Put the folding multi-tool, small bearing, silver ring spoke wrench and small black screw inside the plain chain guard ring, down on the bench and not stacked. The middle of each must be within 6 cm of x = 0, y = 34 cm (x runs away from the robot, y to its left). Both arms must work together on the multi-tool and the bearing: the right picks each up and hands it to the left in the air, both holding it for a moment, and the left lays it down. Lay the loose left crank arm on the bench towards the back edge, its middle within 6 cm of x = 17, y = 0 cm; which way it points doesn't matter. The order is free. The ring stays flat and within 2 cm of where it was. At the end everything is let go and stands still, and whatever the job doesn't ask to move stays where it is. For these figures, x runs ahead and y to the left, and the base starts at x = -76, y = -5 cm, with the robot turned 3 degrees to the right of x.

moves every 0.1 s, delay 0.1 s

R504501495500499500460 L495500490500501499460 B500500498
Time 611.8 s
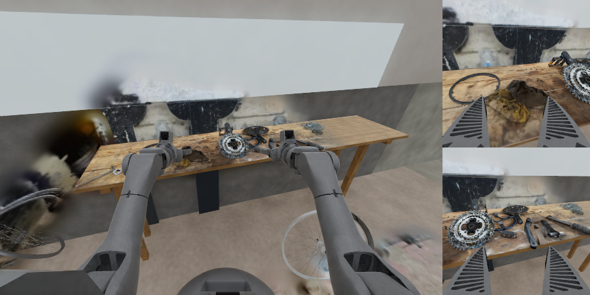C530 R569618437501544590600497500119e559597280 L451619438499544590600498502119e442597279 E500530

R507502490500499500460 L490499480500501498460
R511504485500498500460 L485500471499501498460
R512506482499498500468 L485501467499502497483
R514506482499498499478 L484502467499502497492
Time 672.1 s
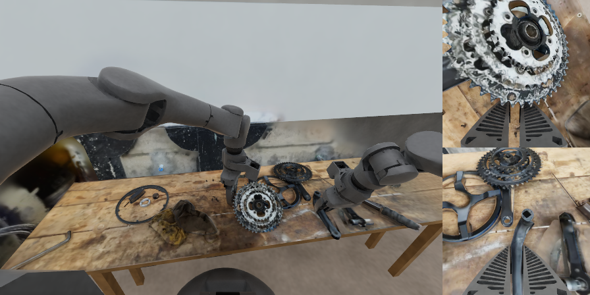C530 R594639370499592539600500503022e623561266 L510641384498600501459500409020e462513329 E500530

L499501502
L498502501
L498502501
hold
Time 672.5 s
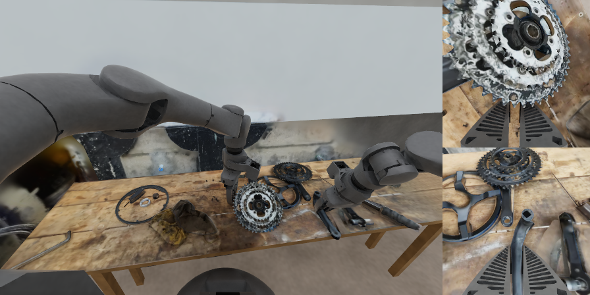C530 R594639370499592539600500503022e623561266 L510641385498600501459500409020e463512329 E500530

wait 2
L500501500500500501495
L500500500500500501495
L500501499500500500495
L499502499500500500495
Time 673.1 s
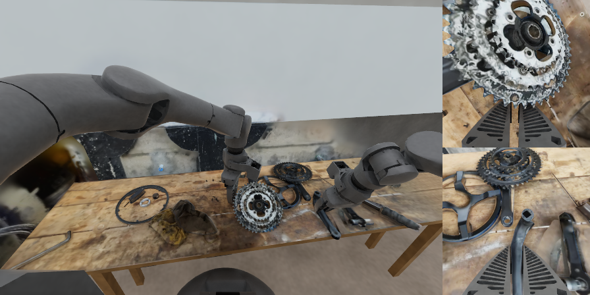C530 R594639370499592539600500503022e623561266 L510641385498600501459500409014e464513328 E500530

L499501500500500500495
L499501501500500500495
L499501500500500501495
L499501500500500501495e504498499
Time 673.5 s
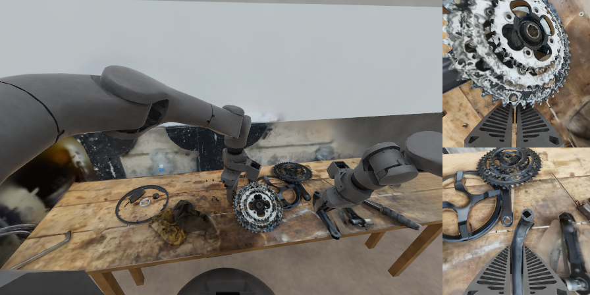C529 R594639370499592539600500503022e623561266 L510642384498600501459500409004e464513328 E500530

hold
hold
hold
L499501500500500500509
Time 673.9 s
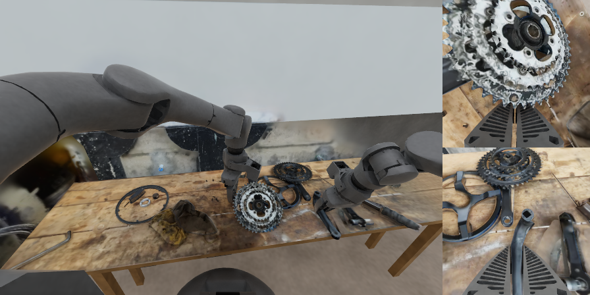C529 R594639370499592539600500503022e623561266 L510642385497600501459500409004e464512328 E500530

hold
hold
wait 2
R500489500 L499494500
R500479500 L499488500
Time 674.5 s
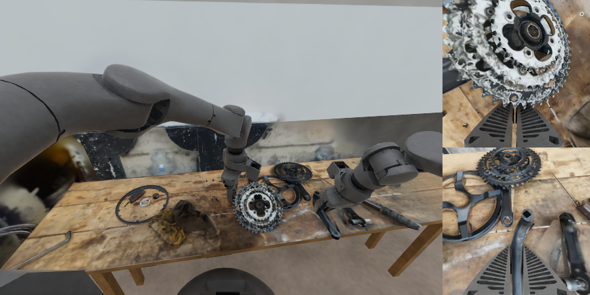C529 R594639370498592539600501503022e624560266 L510641384497600501458500409005e464511328 E500530

R500470505502496499490 L496481503
R499468507504491498490 L492478504
R492473515506487498490 L482482509
R488482522506485497490 L473487512
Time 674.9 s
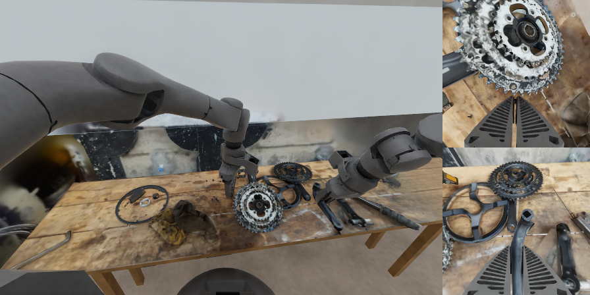C529 R592627373496590543599498514022e624557269 L506635386497600501459500409005e460508329 E500530

R481484526506484498490 L468492513
R478484529506485498490 L468494512
R484489521504490499490e499493514 L478496508
R483489521504491499490e501489514 L479497506e491492499
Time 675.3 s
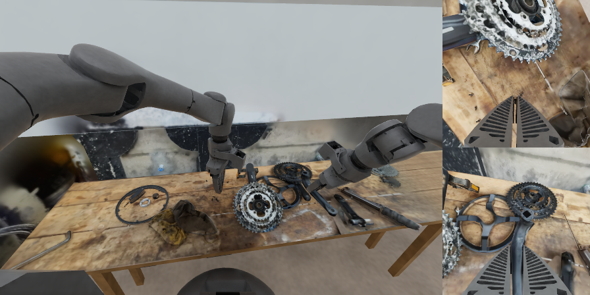C529 R584624382488588546594495533022e622558275 L495633390497600501459500409005e453505329 E500530

R485483530507489497490 L475497506e490491499
R483483527506490498490 L480494508
R480487524504490499490 L480495507
R478489526505488498490e496492518 L476497506
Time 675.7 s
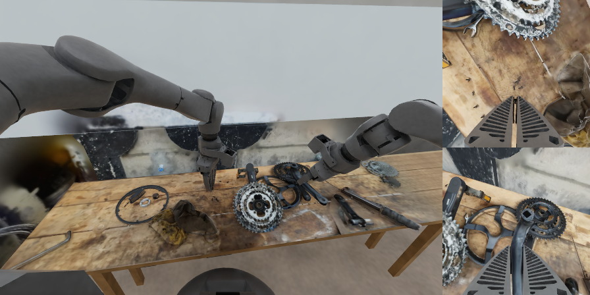C529 R578620391484585550588489546022e621556281 L486633392497600501459500409005e449503329 E500530

R480487525505490498490e498489515 L477498506
R481482529506490498490 L478498506
R478483531507489498490 L475498506
R478486526506490498490 L477497505
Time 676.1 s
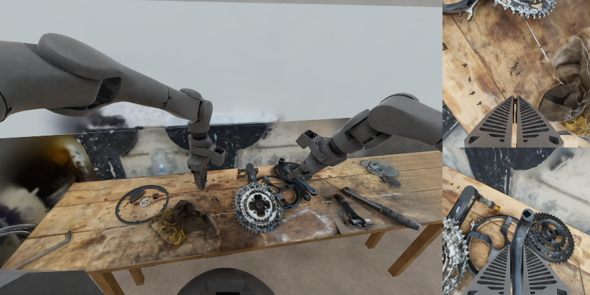C529 R570617401479583552579483559022e619554287 L476632395497600501459500409005e444503329 E500530

R476488525505490498490 L477497504500499500500
R474489526505488498490 L474498504
R475488524505489498490 L476498504
R475487524505490498490 L476498504
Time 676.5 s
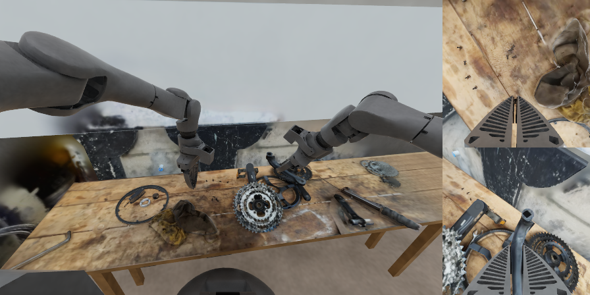C529 R560615409473581552568477570022e615553294 L466632396497600501460500408005e439502329 E500530

R471489525505489498490 L474498503
R473490522505489498490 L476497503e492494497
R473490521505489497490 L476497503e492494497
R470492521504488497490 L476495505
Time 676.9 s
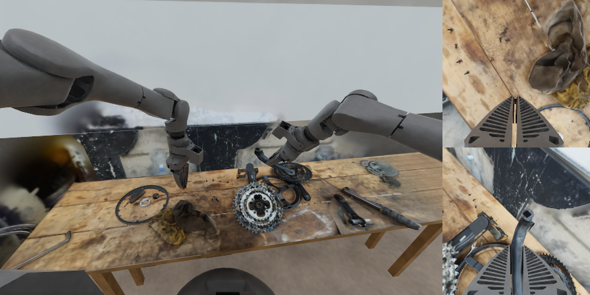C529 R550613417469580552555471578022e611552300 L457633397497600500459499409005e434502328 E500530

R471491519504489498490 L477497504
R471491518504490498490 L476498504
R468495517504488497490 L473498503501499500500
R469495515504489497490 L475498503
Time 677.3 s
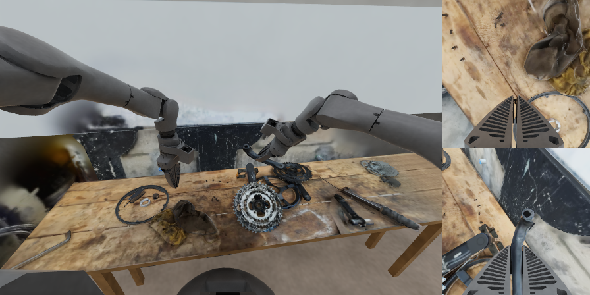C529 R539613423464579549541466585022e605551307 L447632397497600501460500408005e430502327 E500530

R468495514504489497490 L476498502
R466498513503488496490 L474498501
R468498511503489497490 L475498502
R467498509503489497490 L477499502
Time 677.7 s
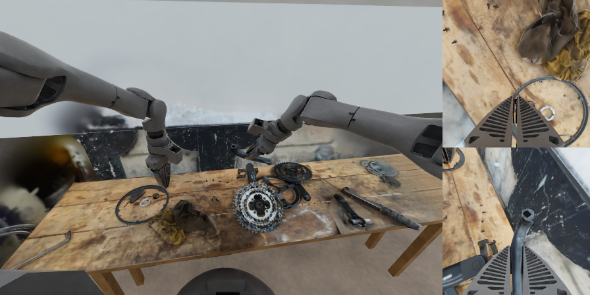C529 R526612428460579546526461589022e597550313 L437633397497600501460500408005e425502326 E500530

R464503506502488496490 L475499500
R465502505501489496490 L476500500
R466505502501489497490 L480500501
R465509499501489496490 L482501500500499500500
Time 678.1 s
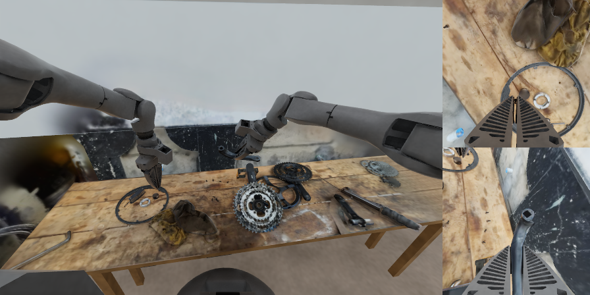C529 R514615429457581541509459591022e588549319 L429633397497600501460500408005e422502325 E500530

R466512497500489496490 L482502499
R469516496500490497490 L484504499
R473522494499491497490 L487505498e501501501
R478522493499492497490 L490505499e503501501
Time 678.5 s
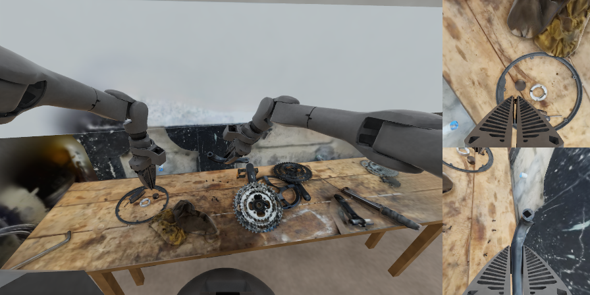C529 R502622427457584534494460592022e578549322 L422636396497600500461499408005e420504324 E500530

R484522494499494498490 L498503503
R491522496499496499490 L500505503
R495521496498497499490 L500507500
R497518497 L501506500
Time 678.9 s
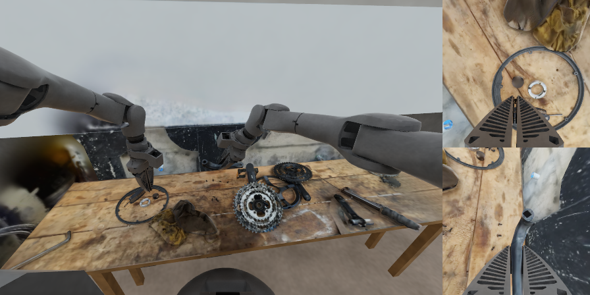C529 R498630426456585529488462592022e571551323 L421637397497600501461500408005e421505325 E500530

R498515498 L501505500
R499513498 L500504501
R499509499 L500502501
R500509499 L501502501
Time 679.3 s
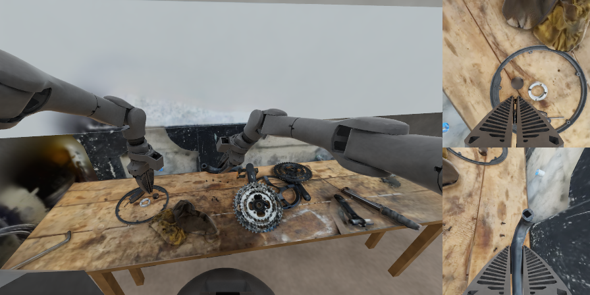C529 R497633426456585529487463592022e568552322 L421639396497600501461500408005e421506325 E500530

R500509499 L501502501
R500510499 L500502501
R500509499 L501502502
R500509499 L501503502
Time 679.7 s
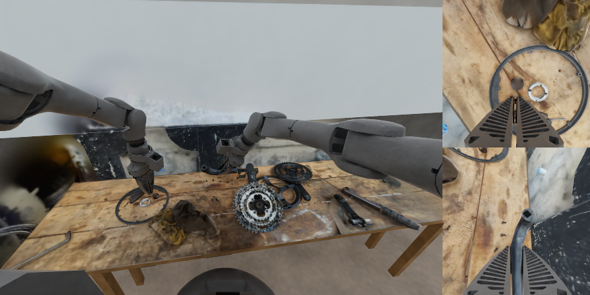C529 R497636426456585529487463592022e567553322 L421640396497600501461500408005e421507325 E500530

R500506500 L501502501
R500504499 L502500501
R500503499 L502499501
R500503499 L501499501
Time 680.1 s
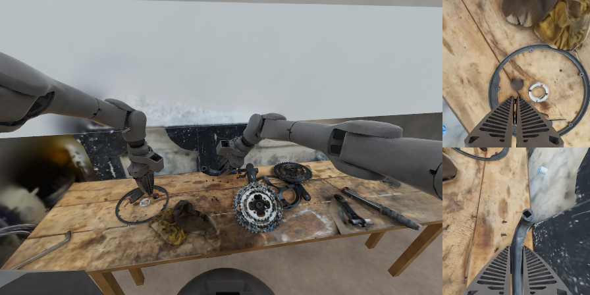C529 R497637425456585529487463592022e566554322 L421641396497600501461500408005e421508326 E500530

R501503500 L501498501
R501503500 L501498502
L501499501
hold
hold
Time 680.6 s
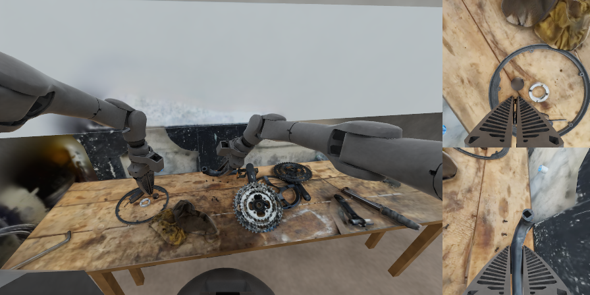C529 R497637425456585529487463592022e566554322 L421641397497600501461500408005e422508326 E500530

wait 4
R500500500500499500514 L500500500500499500514
R500500500500499500514 L500500500500499500514
R500500499500500500513 L500500500500499500509
hold
hold
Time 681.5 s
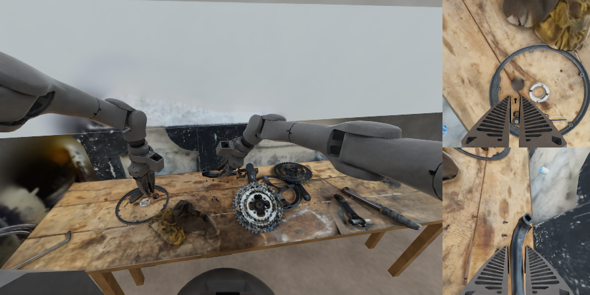C529 R497637425456585528486462592033e566554322 L421641397497600501462500408018e422507326 E500530

hold
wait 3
R501490499 L500490500
R503481498 L500480500
R505470499 L499472501
